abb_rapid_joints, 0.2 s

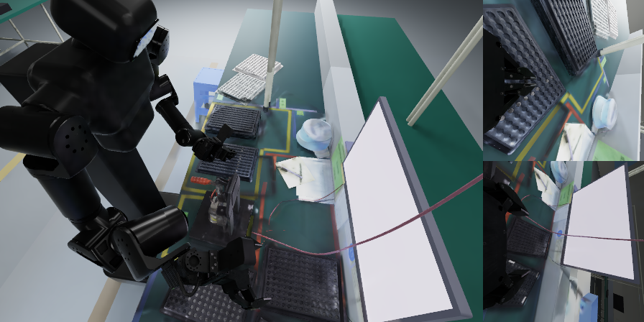R joints 3 -10 -15 -135 23 73 55, 468 -326 314, 79 23 -57, 27 -96 -2, 107. L joints 23 24 -35 -101 51 -14 75, 269 261 37, 46 55 -70, 76 -65 -1, 8. Camera 426 -473 913, -10 62 -78, 99 16 1
T_ROB_R: MoveAbsJ [3.2,-10.1,-14.9,-134.5,23.3,72.6,54.8], vmax, fine, tool0;
T_ROB_R: g_MoveTo 107.4;
T_ROB_L: MoveAbsJ [23.5,23.5,-34.6,-100.9,50.6,-13.8,74.7], vmax, fine, tool0;
T_ROB_L: g_MoveTo 8.4;

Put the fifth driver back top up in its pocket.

T_ROB_L: MoveAbsJ [23.1,26.4,-27.4,-107.4,62.9,-3.1,73.8], vmax, fine, tool0;
T_ROB_L: g_MoveTo 6.4;
